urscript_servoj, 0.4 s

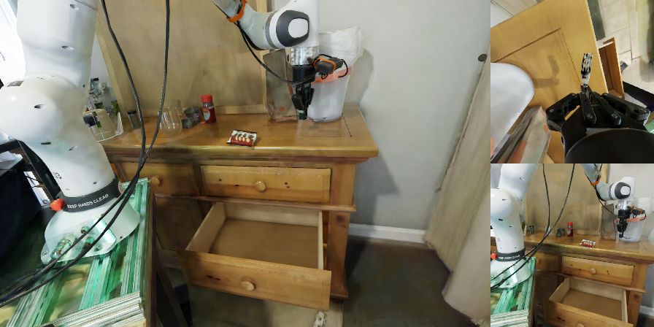R joints 2 28 10 -99 -7 126 -109, 651 125 82, -2 0 -100, -82 -57 2, 9. Camera 224 -584 354, 24 85 -47, 94 -32 -11
servoj([0.0388, 0.4872, 0.1735, -1.7239, -0.1140, 2.2030, -1.9080])
rq_move(228)

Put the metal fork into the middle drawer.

servoj([0.0393, 0.4812, 0.1728, -1.7319, -0.1130, 2.2068, -1.9071])
rq_move(255)
